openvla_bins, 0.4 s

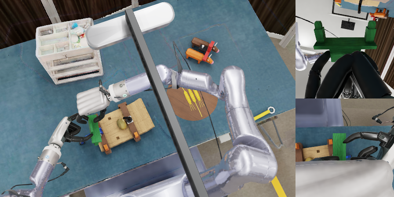R -198 80 1095, -7 79 60, -95 13 -29, 23, tips -13 98 111, -31 114 141, -31 74 86, -43 74 67, -58 71 57. L -207 102 1114, 96 -22 15, -27 -83 50, 55, tips 24 88 127, 45 131 145, 34 77 77, 47 83 63, 62 81 51. Camera 1262, 0 -35 -94

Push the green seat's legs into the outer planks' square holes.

127 135 133 127 127 130 75 128 128 128 128 128 128 128 128 128 128 128 128 128 128 128 128 128 128 128 128 128 30 128 128 128 128 128 128 128 128 128 128 128 128 128 128 128
